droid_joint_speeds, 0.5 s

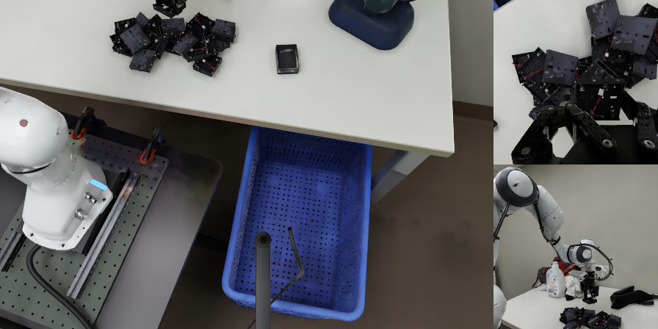R joints -3 6 -4 -133 -3 135 13, 494 -65 130, -8 -2 -100, 32 94 -5, 63. Camera -152 -481 831, 37 12 -92, 30 -95 0

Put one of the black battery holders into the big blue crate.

[-0.50, 0.11, -0.39, 0.09, 0.19, 0.05, -0.52, 0.75]
